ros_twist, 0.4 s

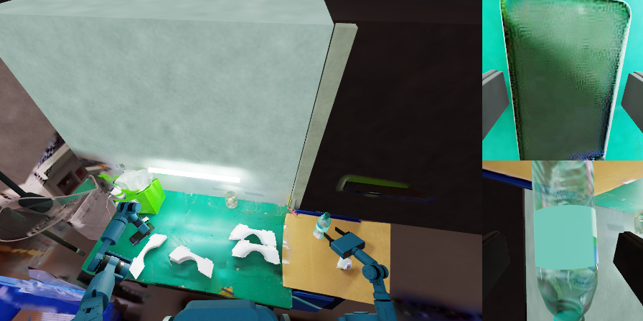R 520 -541 153, 83 37 -42, -40 92 3, 72. L 626 559 24, 7 -6 -100, -66 -75 0, 72. Camera -45 -48 1334, 69 0 -72, -2 -100 -1

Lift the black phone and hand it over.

right_twist: {linear: {x: 0.000, y: 0.000, z: 0.000}, angular: {x: 0.00, y: 0.00, z: 0.00}}
right_gripper: {position: 0.072}
left_twist: {linear: {x: -0.002, y: 0.003, z: -0.029}, angular: {x: 0.00, y: 0.02, z: 0.00}}
left_gripper: {position: 0.056}
